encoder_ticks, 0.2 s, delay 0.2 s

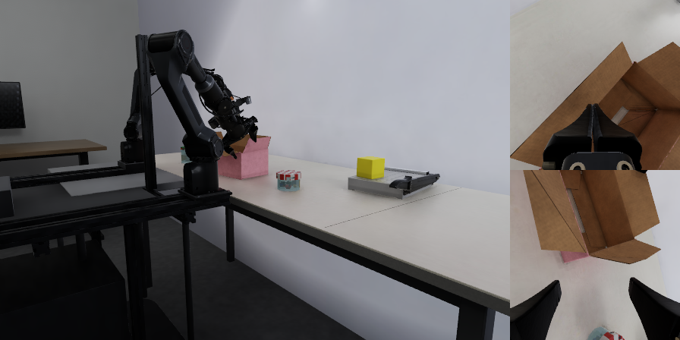R joints 31 56 -14 31 6 -88, 220 -173 129, 61 38 -70, 79 -18 59, 85. L joints -35 102 -77 -4 39 7, 360 18 164, 38 -33 -86, -65 -76 1, 0. Camera -471 -1174 271, 58 79 -18, 80 -60 -1
2401,2687,1885,2402,2121,1046,85,1648,3214,1170,2002,2487,2122,0

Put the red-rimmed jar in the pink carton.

2189,2774,1725,2233,2389,1109,100,1648,3214,1170,2003,2487,2122,0
